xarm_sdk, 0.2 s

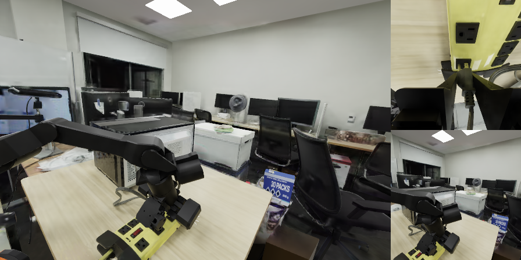R 442 -310 76, 45 14 -88, -5 99 13, 19. Camera 138 -584 431, 80 55 -24, 58 -81 7
arm.set_servo_cartesian([442.1, -310.3, 76.1, 171.7, 26.9, 179.3])
arm.set_gripper_position(183)

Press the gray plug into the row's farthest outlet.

arm.set_servo_cartesian([441.9, -309.5, 68.1, 171.6, 27.2, 179.4])
arm.set_gripper_position(0)
